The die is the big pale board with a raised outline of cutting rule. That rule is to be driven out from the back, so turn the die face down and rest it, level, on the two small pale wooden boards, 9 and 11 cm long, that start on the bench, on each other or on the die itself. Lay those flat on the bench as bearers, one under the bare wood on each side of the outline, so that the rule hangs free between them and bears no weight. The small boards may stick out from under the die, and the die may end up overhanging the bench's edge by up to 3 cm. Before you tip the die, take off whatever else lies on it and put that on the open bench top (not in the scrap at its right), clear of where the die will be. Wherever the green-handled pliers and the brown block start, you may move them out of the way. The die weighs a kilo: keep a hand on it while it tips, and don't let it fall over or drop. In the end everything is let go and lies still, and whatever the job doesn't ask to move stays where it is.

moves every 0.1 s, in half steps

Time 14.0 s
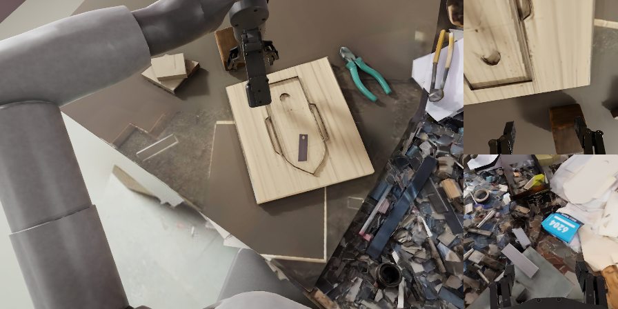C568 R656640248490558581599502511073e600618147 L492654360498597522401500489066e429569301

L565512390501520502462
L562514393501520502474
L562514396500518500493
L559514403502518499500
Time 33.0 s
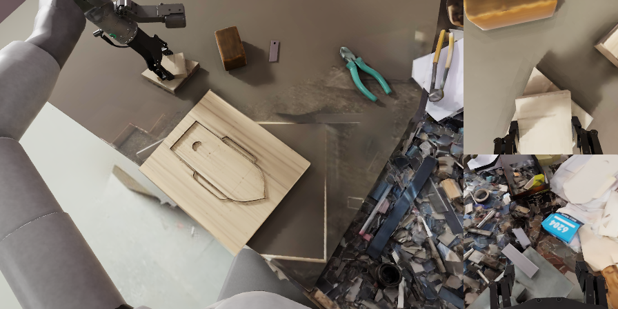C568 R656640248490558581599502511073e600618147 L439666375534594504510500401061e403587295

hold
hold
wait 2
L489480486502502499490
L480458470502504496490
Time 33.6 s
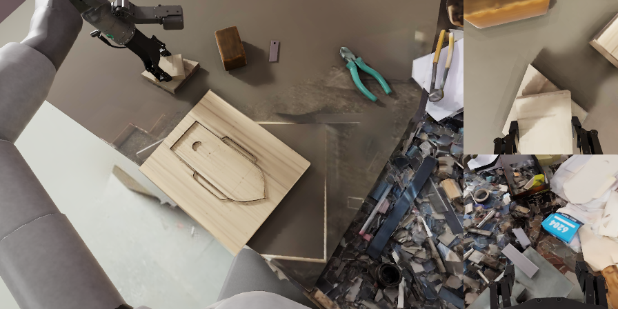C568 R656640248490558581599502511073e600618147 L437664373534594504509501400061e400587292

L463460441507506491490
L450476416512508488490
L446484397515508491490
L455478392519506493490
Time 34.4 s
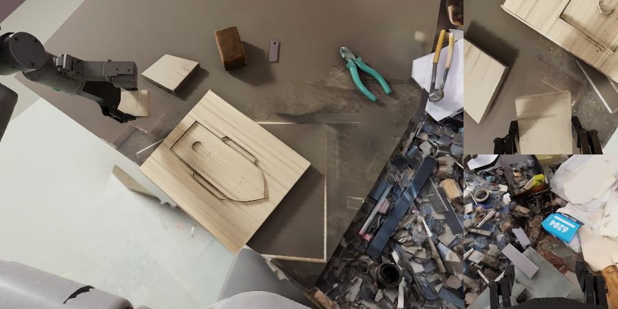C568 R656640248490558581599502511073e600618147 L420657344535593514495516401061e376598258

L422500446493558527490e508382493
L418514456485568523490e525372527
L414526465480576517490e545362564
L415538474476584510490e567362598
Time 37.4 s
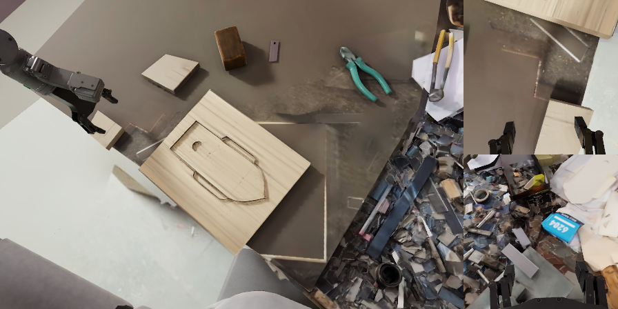C568 R656640248490558581599502511073e600618147 L406661340538593495475505403071e389566270

L527494514503456494500
L527496514504456495500e478504462
L528496516504454495500e470512457
L539494519506454490500
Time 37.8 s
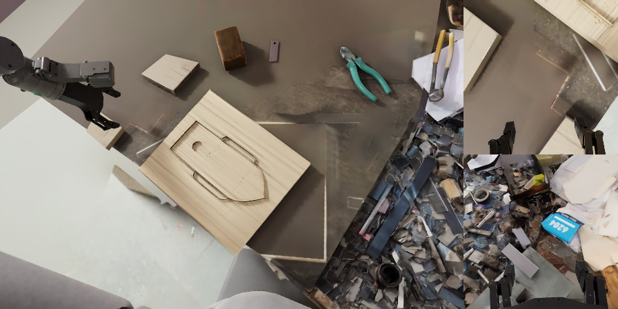C568 R656640248490558581599502511073e600618147 L411660344540591511509508401071e386565263

L534494517505456492500
L527498514501456495500e482512469
L529500513501456495500e473524467
L536498518507456491490
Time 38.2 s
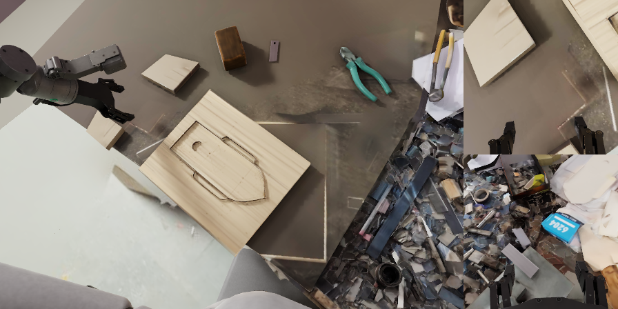C568 R656640248490558581599502511073e600618147 L417660348537589527542509410070e383567258

L535496516505456492490
L530500512503456494493
L531500514503456494500e476542484
L531502514503458494500e474554487
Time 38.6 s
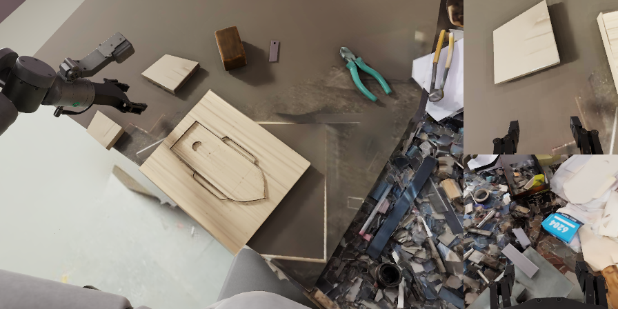C568 R656640248490558581599502511073e600618147 L421660352529586541570509430062e381571255

L541496518505458492500
L535498516503456494500
L537500515503458494500
L535498516505458492500
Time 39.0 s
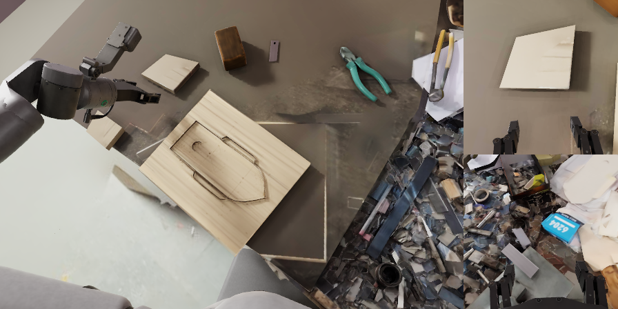C568 R656640248490558581599502511073e600618147 L427660356518584551590507457062e378580257

L535498516505458492500
L534498517504458495500
L535500516503458494500
L538500517505458492500
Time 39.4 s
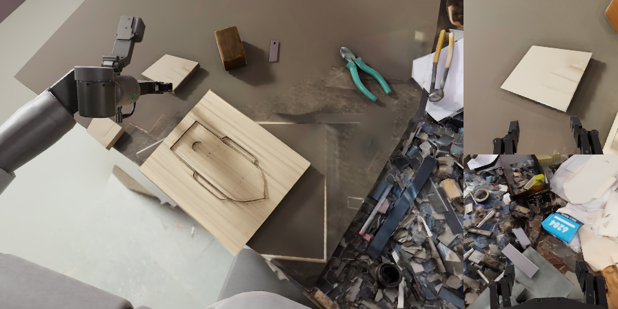C568 R656640248490558581599502511073e600618147 L432660359503582557599504489062e379592264

L537502515505456492500
L538510513503462494500
L533518513503470494500
L521512508501484495500
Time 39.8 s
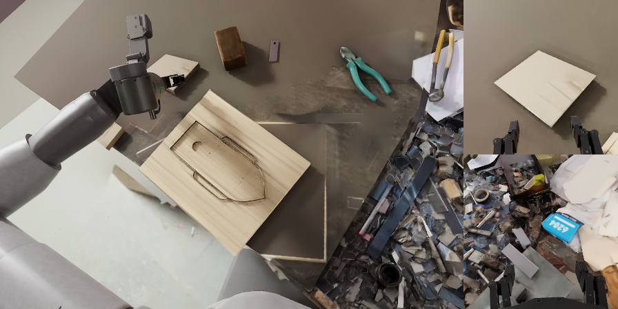C568 R656640248490558581599502511073e600618147 L438662362491581558599500515062e383608272

L508504502
hold
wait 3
L504518502
L506538503
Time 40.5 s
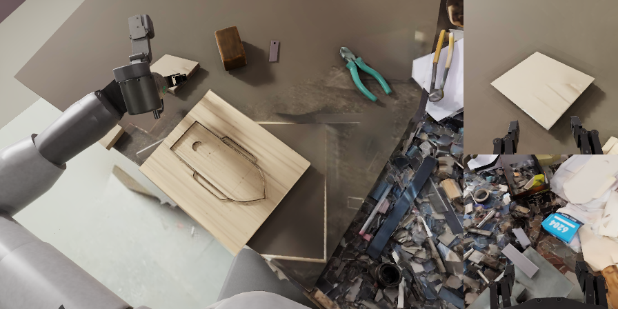C568 R656640248490558581599502511073e600618147 L438664363491580559599500516062e384610273

L507546496
L502538496
L499524505
L498516513
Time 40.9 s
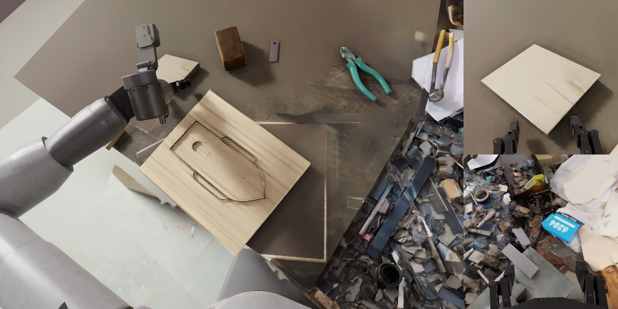C568 R656640248490558581599502511073e600618147 L438670364491581558599500516062e385612274

L497508518
L496502521
L490500527
L488500530e506496510
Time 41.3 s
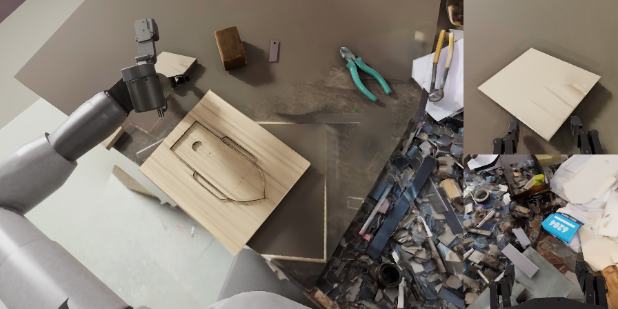C568 R656640248490558581599502511073e600618147 L437671368491581558599500516062e386614275

L489500525e505494509
L491498519
L494500510
hold
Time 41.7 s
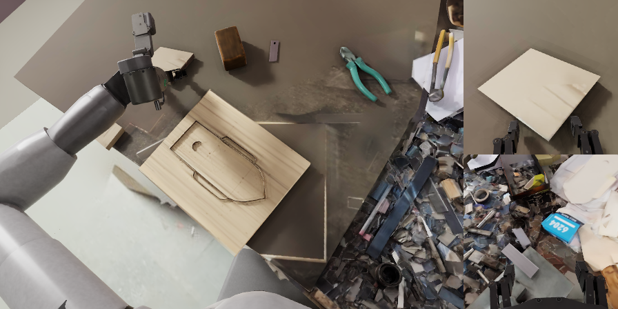C568 R656640248490558581599502511073e600618147 L435670371491581558599500516062e387613276

hold
hold
L501480495504504507500
L500460488505506513500
L502468476514512527500
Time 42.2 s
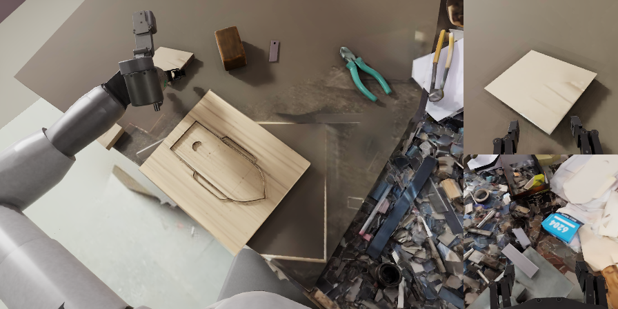C568 R656640248490558581599502511073e600618147 L435666370486578562599507513062e386612276

L505488469520518534500
L518500452521522536500
L522494450525524534500
L534484443527526530480
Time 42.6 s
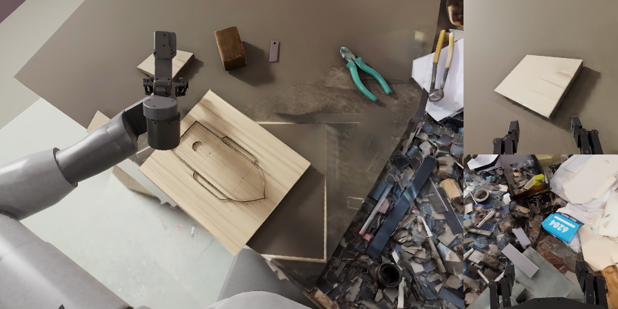C568 R656640248490558581599502511073e600618147 L438662363479559578595530502058e384610273

L538478438529524529480
L545472434533526520487
L548470432534528515500
L521480446535522516500
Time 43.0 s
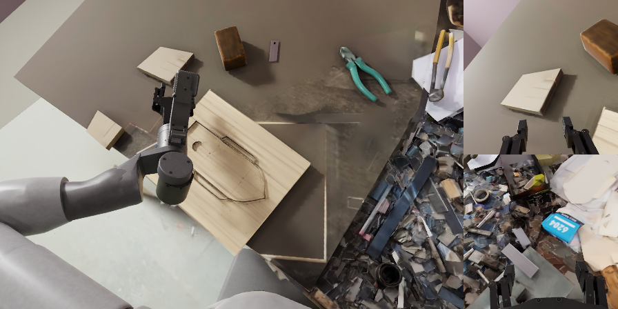C568 R656640248490558581599502511073e600618147 L446653352488532594590544496042e382608270

L501490458537518515500
L499494454535518512500
L510492443535522507500
L526490429532526500500e482522446
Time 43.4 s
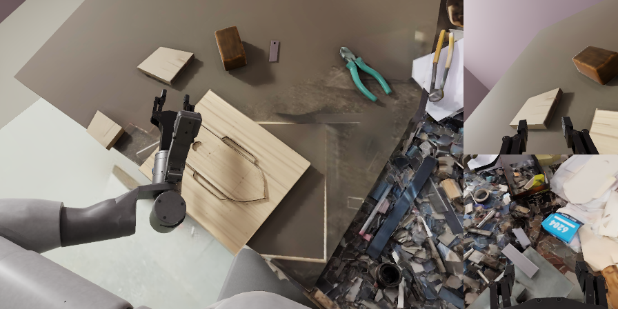C568 R656640248490558581599502511073e600618147 L449649345501506600586550496042e379607264

L535480414535534493500e483512447
L539474398535540489500e481500440
L543472391531542486500
L513490397532538495500
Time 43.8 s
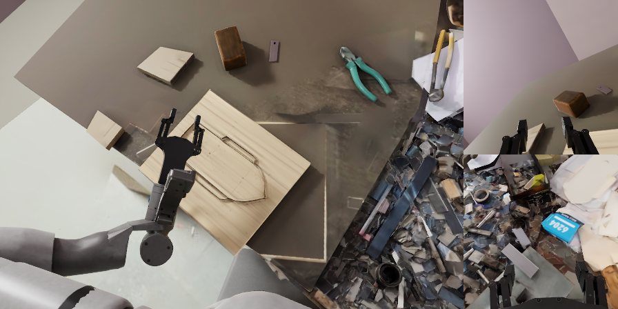C568 R656640248490558581599502511073e600618147 L457640326528479594587546485042e376607254

L481514416530530508500
L461524423527526519500e484484421
L459522419528526523500e488480412
L457522416528524528500
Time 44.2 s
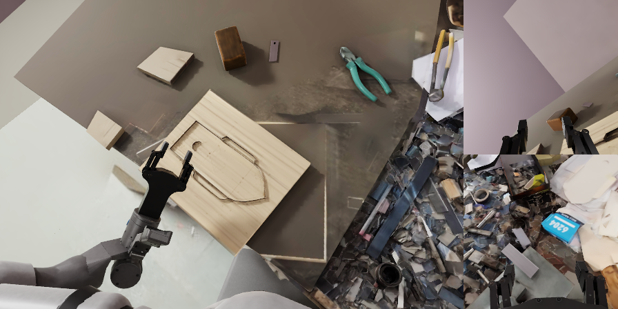C568 R656640248490558581599502511073e600618147 L453642309551463578577560478042e373604239

L461518414527524530500
L473514416526522531500e504482405
L483514420527518533500e513492392
L496526419524516537500
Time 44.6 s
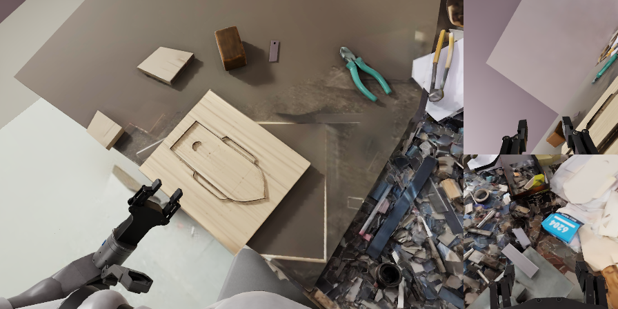C568 R656640248490558581599502511073e600618147 L450645290572464559556580480042e375601221

L502538417521516539500
L511550417517514541500e539502393
L515558419517510544500e546504394
L527564435520504542500
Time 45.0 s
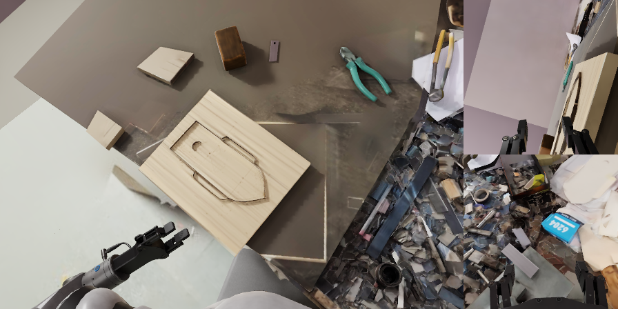C568 R656640248490558581599502511073e600618147 L454657272587482546527596488042e382602202

L538568447523502542500
L548568463519502540500e539522444
L546566475516498535500e544530441
L526534494511496519500
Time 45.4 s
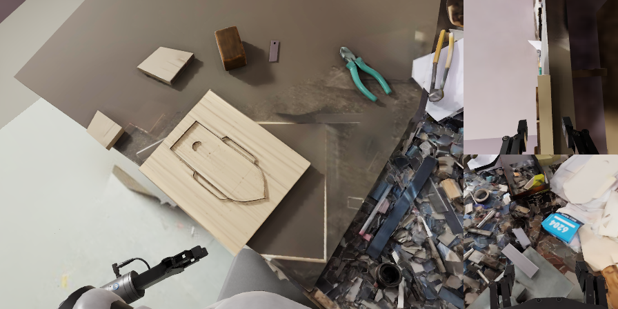C568 R656640248490558581599502511073e600618147 L462671265590501544499600500042e389605192

L509506499
hold
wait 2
L524498514
L546498524
